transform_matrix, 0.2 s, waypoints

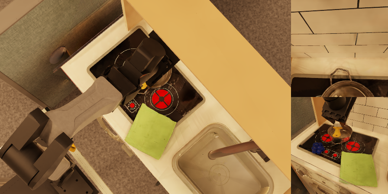R 361 50 120, 65 12 -75, 3 -99 -13, 37. Camera 162 -168 1344, 10 13 -99, 75 -66 -1
matrix: 0.760 0.030 0.649 0.361 -0.060 -0.992 0.115 0.050 0.647 -0.126 -0.752 0.120; gripper: 0.037

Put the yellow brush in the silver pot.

matrix: 0.748 0.040 0.662 0.367 -0.044 -0.993 0.109 0.051 0.662 -0.111 -0.741 0.111; gripper: 0.048
